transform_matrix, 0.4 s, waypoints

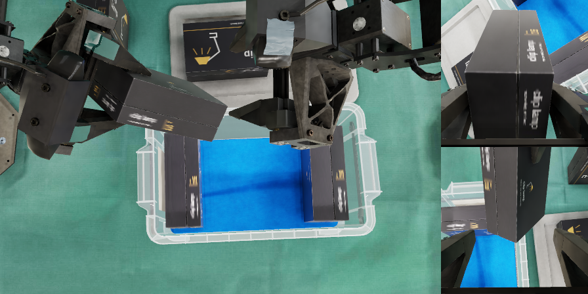R 1 -3 347, 1 70 -72, 100 0 1, 64. L 3 116 281, 0 -71 -70, -84 38 -39, 52. Camera -153 9 790, 18 1 -98, 1 -100 -1
right matrix: -0.003 1.000 0.010 0.001 0.717 -0.005 0.697 -0.003 0.697 0.010 -0.717 0.347; gripper: 0.064
left matrix: -0.542 -0.840 0.005 0.003 -0.593 0.379 -0.710 0.116 0.595 -0.388 -0.704 0.281; gripper: 0.052

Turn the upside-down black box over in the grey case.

right matrix: -0.003 1.000 0.008 0.001 0.717 -0.003 0.697 0.017 0.697 0.008 -0.717 0.328; gripper: 0.065
left matrix: 0.005 -1.000 -0.003 0.001 -0.708 -0.002 -0.706 0.116 0.706 0.006 -0.708 0.281; gripper: 0.010
